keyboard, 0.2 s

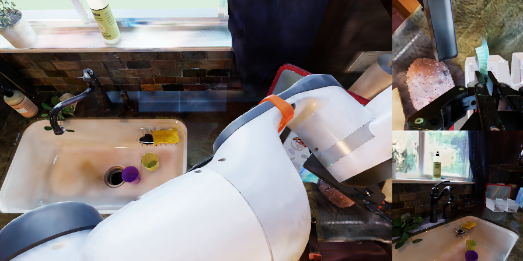R 326 566 188, 8 100 4, -73 3 68, 9. Camera 850, -1 88 47, 100 1 0

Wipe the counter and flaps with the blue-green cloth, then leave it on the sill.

> d20 r4 w6 q1 x9
